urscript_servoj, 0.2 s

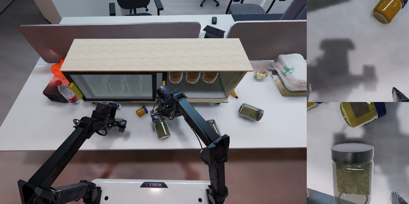R joints 32 119 116 -76 -3 17, 367 -56 140, 8 16 -98, 28 -95 -13, 88. L joints -17 79 67 -47 -1 -1, 332 204 155, 45 -14 -88, -28 -96 1, 88. Camera 6 -15 891, 52 2 -85, 2 -100 -1
servoj([0.5634, 2.0776, 2.0189, -1.3319, -0.0590, 0.3002]) # right
rq_move(1) # right
servoj([-0.3045, 1.3747, 1.1617, -0.8198, -0.0252, -0.0116]) # left
rq_move(2) # left

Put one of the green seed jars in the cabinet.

servoj([0.5769, 2.1389, 2.0600, -1.4482, -0.0739, 0.3008]) # right
rq_move(0) # right
rq_move(0) # left
